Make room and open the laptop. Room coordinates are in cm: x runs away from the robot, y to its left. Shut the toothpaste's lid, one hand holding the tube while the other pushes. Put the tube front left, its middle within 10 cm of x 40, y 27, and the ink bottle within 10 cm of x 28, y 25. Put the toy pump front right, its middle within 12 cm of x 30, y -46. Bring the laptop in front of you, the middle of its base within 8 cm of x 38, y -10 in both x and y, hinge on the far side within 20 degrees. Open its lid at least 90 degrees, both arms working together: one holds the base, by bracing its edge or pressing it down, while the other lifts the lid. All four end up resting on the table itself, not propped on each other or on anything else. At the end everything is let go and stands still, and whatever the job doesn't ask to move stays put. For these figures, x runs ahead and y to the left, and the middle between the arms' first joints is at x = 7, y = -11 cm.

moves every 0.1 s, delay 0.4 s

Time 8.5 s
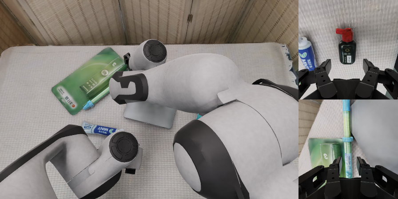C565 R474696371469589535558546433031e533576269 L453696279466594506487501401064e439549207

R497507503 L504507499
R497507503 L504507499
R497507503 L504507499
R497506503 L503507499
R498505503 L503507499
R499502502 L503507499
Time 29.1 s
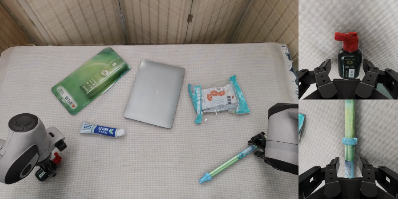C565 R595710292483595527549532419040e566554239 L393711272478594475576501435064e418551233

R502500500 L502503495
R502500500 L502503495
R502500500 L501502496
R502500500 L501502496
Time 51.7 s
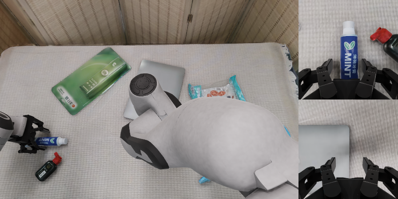C565 R496699316505600505474506403054e535556242 L387711300535594499499500400058e410558247

hold
R501500498
R501500498
R501500498
R501501499502500500500 L496485500
R501502500 L491471500
R500502501504500500500 L487458499
R500502501504500501500 L490458498
R499503502505500501500 L498452501498500500527
R498504502505500501500 L505450504497500500527
R498504502505500501500 L509449506496500499525
R497504503505500501500 L520459512496500499513
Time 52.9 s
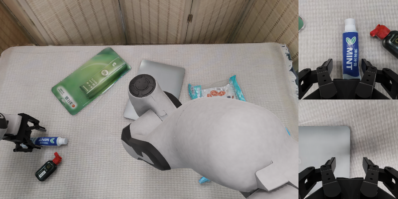C565 R497699316506600506474507404054e535556242 L384706301534594501498501400058e410556244

R497504503505499501500 L531471516495501499500
R498505503505499501500 L541483519494502499500
R498505502504500502500 L535491513494502500500
R498506502504500502500 L535494514494502500500
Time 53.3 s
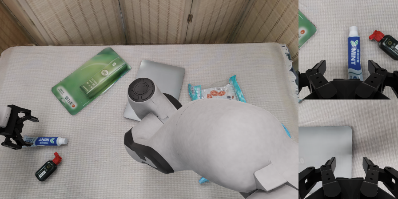C565 R497699317507599510474511404054e535556242 L384694304536593501498502400084e413553237

R497506503504500502500 L535495516494501499500
R497506504505499501500 L538496519494501499500
R496507503504499502500 L531497517495500499500
R496507503504499502500 L533499520495500499500
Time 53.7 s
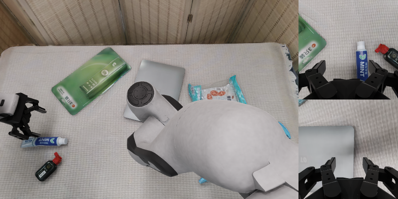C565 R497699318508599514475515405054e535556241 L394689311537593499496500400085e416552235

R496508503503500502500 L535501521494500498500
R497509504504500501500 L540501524494500497500
R496509503503500501500 L533502521494499498500
R496510503503499501500 L534502522494499498500
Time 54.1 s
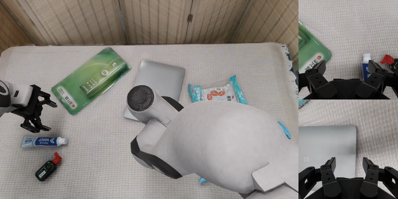C565 R497699319508598517475519405054e535556241 L402687316537593496494498400085e418552236

R495511503503499502500 L535502522494499498500
R495511504504499502500 L539501525494500497500
R496512504503499502500 L533500520495500498500
R496512504503500501500 L535500522495500498500
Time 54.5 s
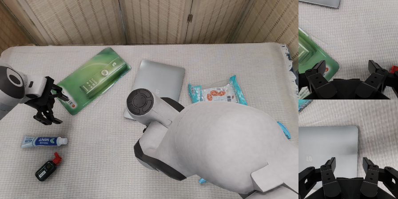C565 R498699319509597521475523406054e534556241 L413687323539592493492496400085e419553240

R495513504503499501500 L536500522494500498500
R495513505503499501500 L540500525494500498500
R494513505502499502500 L533500521494499498500
R495512504 L534501522494499498500
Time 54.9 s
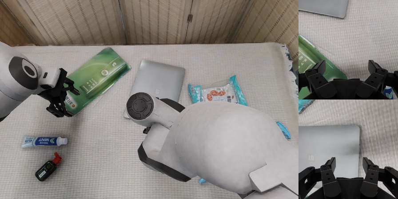C565 R498699320509597524475526407054e534556241 L422687329540591491490494401085e420555245

R495511504 L535501523494500498500
R495510504 L539500525494500498500
R495510503 L533500521495500498500
R495510503 L534500522495500498500
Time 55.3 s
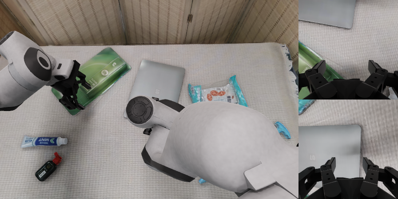C565 R498700320509596528475529408054e533556241 L434686336542590488489492401085e422557250

R495510503 L535500523494499498500
R495510503 L539499526494499498500
R495510503 L533499522494499499500
R496510503 L534499523495500499500
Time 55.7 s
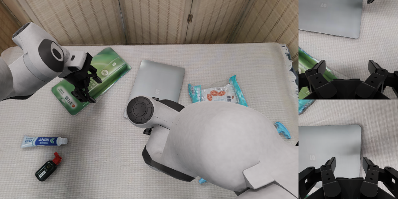C565 R498700320509596528475529408054e533556242 L444686343544589485487490401085e423560256

R497507503 L535499524494500499500
R497504504 L538499526494500499500
R497500505 L531499522495500500500e511518522
R497499505 L532500523495501500500e512520523
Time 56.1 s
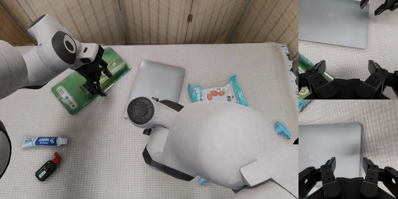C565 R497701320508596528475529407054e532557242 L454686349545587483486488402085e424564261

R498499504 L533500523494501500500
R498499503 L537498526494500499500
R498499503 L530499523495500500500
R498499503 L531499524495500500500
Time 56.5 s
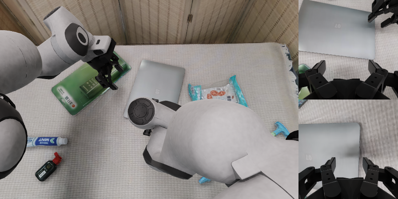C565 R497703320507596527475528407054e531558243 L464686356547586480484486402085e427568267

R499499503 L532499525494500500500
R499499503 L536498528494500500500
R499499503 L530498524495500500500
R499499503 L531502525495500501500
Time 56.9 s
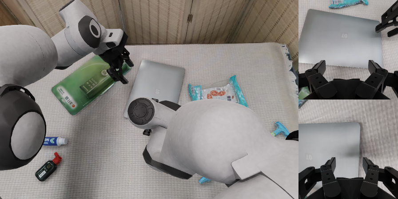C565 R497703320507596527475528407054e531558243 L475686362548585477481485403085e430574273

R499499503 L531506526495500501500
R499500502 L534508528495500501500
L525507523496500502500
L523514523496500502500
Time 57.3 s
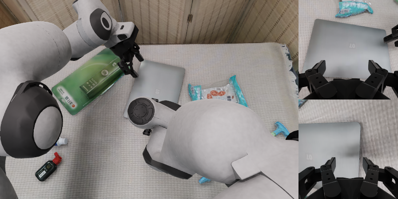C565 R497703321507596528475528407054e531558243 L485685369550583475480483404085e433581279

L521520523496500503500
L519522523496500503500
L514519519497500504500
L510518517498500504500
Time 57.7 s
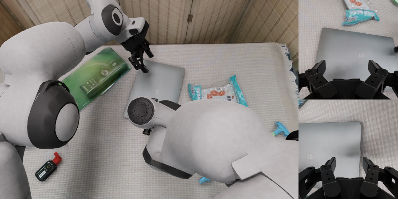C565 R497702321507596528475529407054e531558243 L495688375552581472479481404085e437591284

L506516514498499504500
L504513512498499505500
L502511510498499505500
L501508509498499505500
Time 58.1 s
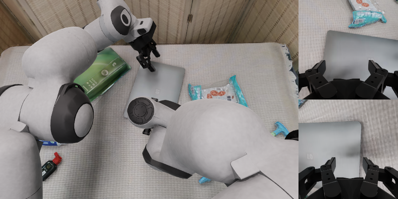C565 R496702321507596528475529407054e531558244 L502694380553580471477480405085e440602289

L500507508498499505500
L499506507498499505500
L499506506499499505500
L499506506499499505500
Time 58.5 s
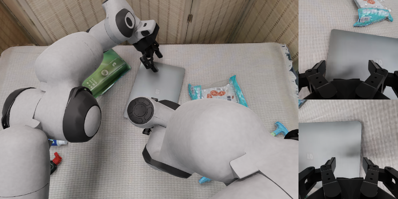C565 R496703321507596528475529407054e531558244 L505699382553580470477479405085e442610291

L498504505498499505500
L497501505498499505500
L496499504498499505500
L495498504499498505500
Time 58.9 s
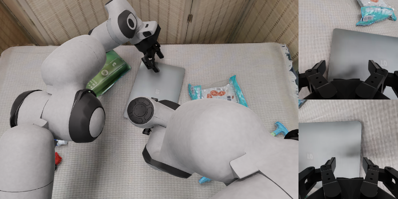C565 R496703321507596528475529407054e531558244 L506702384553580470477479405085e443615292

L494497503499498505500
L494497502499498505500
L494497502499498505500
L494497502499498505500
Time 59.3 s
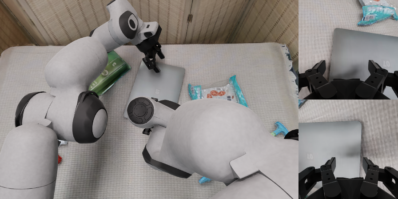C565 R496703321507596528475529407054e531558244 L507703384553579470477479405085e443617293

L494497502499498505500
L494497502499498505500
L496496502499499504500
L498496501
L498497500
L498499499
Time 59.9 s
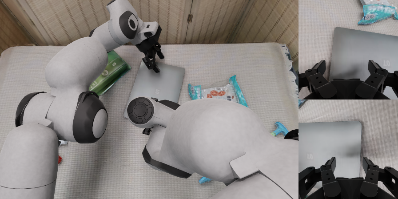C565 R496703321507596528475529407054e531558244 L506704384552580470477479405085e443618293

L498500498
L499500498
L499500498
L499500498
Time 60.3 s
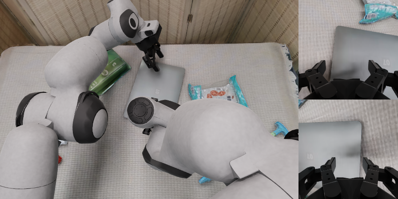C565 R496703321507596528475529407054e531558244 L506703385550582471479478405085e443618293

L499500498
L499500498
hold
hold
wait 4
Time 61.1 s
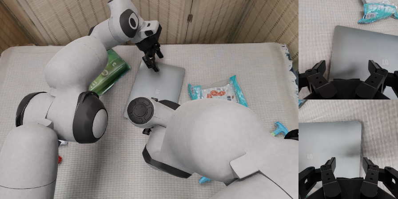C565 R496703321507596528475529407054e531558244 L505703385549582470479477405085e443618293

hold
hold
hold
hold
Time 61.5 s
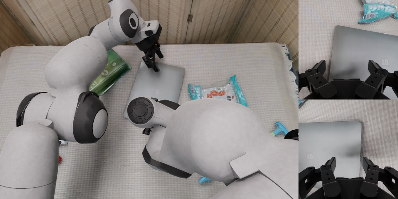C565 R496703321507596528475529407054e531558244 L505703385549582469479477405085e443618293

R500506500 L499505500
R500512501 L499511499
R500513501 L499512499
R499516501 L500514500
R498516503 L500513501
R497515504 L500511502
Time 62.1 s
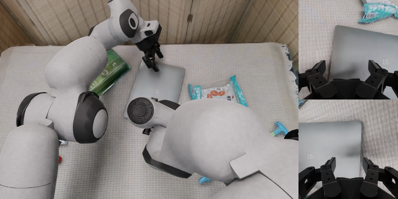C565 R496703321507596528475529407054e531558244 L505703385549581469479477405085e443618293

R496515504 L500510503
R496512504 L501508503
R496511504 L501508504
R496511504 L501509504
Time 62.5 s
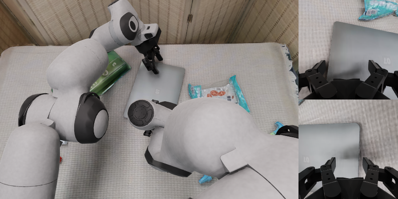C565 R497706320509596527475529407054e529559245 L505707384549581468479476405085e443620293

R496509504 L501508504
R496507504 L501506504503501499500
R496505504 L502504505503501499500
R496504504 L502503505503501499500
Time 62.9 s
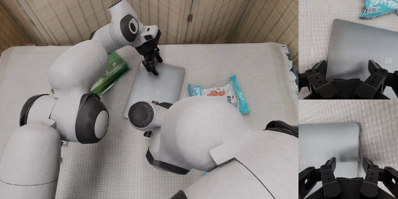C565 R497709321509596527475529407054e527561247 L505709383549581468479475406085e443622293

R496503503 L501502505503501499500
R497503502 L501503504503501499500
R498503502 L501502503
R498502502 L501502503
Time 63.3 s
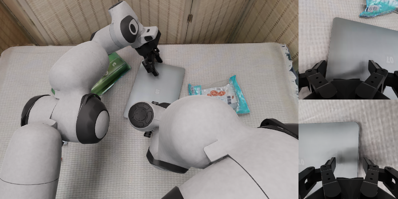C565 R497710321509596527475529407054e526562248 L505710383549581468479475406085e443623293

R498502502 L501502503
R498502502 L501502503
R498502502 L501502503
R498502501 L501502503
R499502501 L501502502
R499502501 L501502501
L501502500
hold
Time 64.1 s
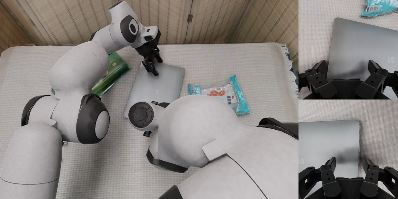C565 R497710321508596528475529407054e525562248 L505710384549581468479476405085e443623293

hold
hold
R500501503 L500501497
R501501505 L499501495
